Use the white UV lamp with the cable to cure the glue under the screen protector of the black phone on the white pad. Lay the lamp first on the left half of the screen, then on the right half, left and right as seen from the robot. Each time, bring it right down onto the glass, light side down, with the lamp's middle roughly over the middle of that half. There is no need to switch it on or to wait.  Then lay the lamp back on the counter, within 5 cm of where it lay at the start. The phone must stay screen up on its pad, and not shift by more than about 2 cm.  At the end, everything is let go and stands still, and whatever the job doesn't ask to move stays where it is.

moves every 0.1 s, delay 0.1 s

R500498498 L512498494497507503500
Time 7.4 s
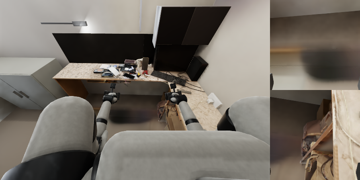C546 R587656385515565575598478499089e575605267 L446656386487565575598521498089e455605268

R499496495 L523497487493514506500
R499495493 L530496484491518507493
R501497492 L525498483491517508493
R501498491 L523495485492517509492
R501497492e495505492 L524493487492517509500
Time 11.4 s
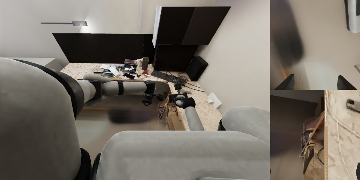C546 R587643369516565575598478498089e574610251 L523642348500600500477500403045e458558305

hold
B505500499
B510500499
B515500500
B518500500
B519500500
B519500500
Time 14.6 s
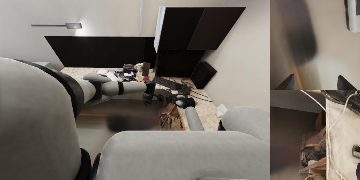C546 R587644369516565575598478498089e574610251 L523642348500600500476500403045e458557304

B519498500
B519498500
B519499500
B519499500
B519499500
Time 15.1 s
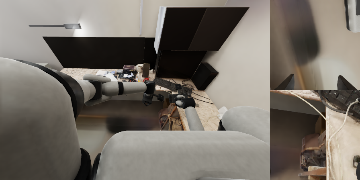C546 R587644369516565575598478498089e574610251 L523642348500600500476500403045e458557304

B519499500
B519499500
B519499500
B519499500
B518499500
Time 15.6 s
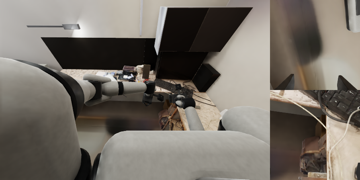C546 R587644369516565575598478498089e574610251 L523642348500600500476500403045e458557304

B518499500
B519498499
B519498500
B519498500
B519499500
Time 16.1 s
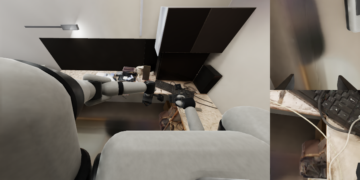C546 R587644369516565574598478498089e574610251 L523642348500600500476500403045e458557304

B519499500
B519499500
B519499500
B519499500
B519499500
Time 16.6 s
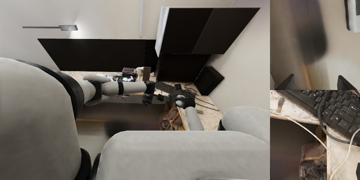C546 R587644369516565574598478498089e574610251 L523642348500600500476500403045e458557304

B519499500
B519499500
B519498500
B519498500
B519498500
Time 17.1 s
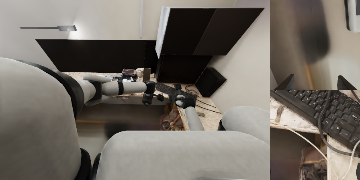C546 R587644369516565574598478498089e574610251 L523642348500600500476500403045e458557304

B519499500
B519499500
B519499500
B519499500
B519499500
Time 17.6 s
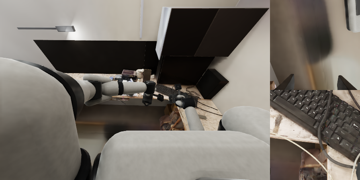C546 R587644369516565574598478498089e574610251 L523642348500600500476500403045e458557304

B519499500
B519499500
B519499500
B519498500
B519498500
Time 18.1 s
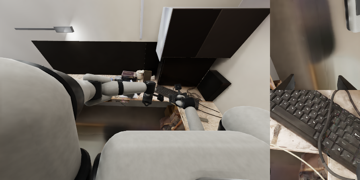C546 R587644369516565574598478498089e574610251 L523642348500600500476500403045e458557304

B519498500
B519499500
B519499500
B519499500
B519499500
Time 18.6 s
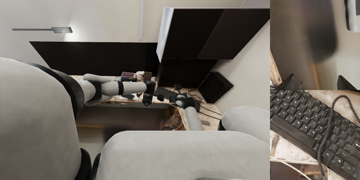C546 R587644369516565574598478498089e574610251 L523642348500600500476500403045e458557304

B519499500
B519499500
B519499500
B519499500
B519499500
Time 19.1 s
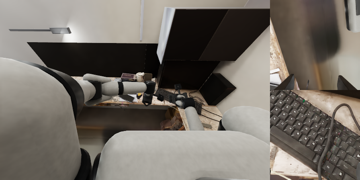C546 R587644369516565574598478498089e574610251 L523642348500600500476500403045e458557304

B519498500
B519498500
B519498500
B519499500
B519499500
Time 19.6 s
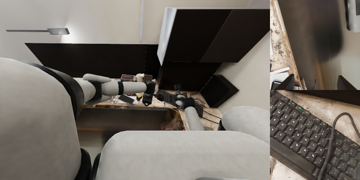C546 R587644369516565574598478498089e574610251 L523642348500600500476500403045e458557304

B519499500
B518499500
B519499500
B519499500
B519499500
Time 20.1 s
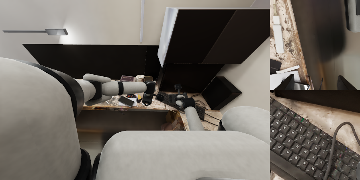C546 R587644369516565574598478498089e574610251 L523642348500600500476500403045e458557304

B519499500
B519498500
B519498500
B519498500
B519499500
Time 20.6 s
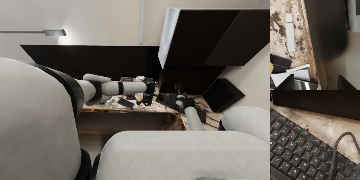C546 R587644369516565574598478498089e574610251 L523642348500600500476500403045e458557304

B519499500
B519499500
B519499500
B519499500
B514499500
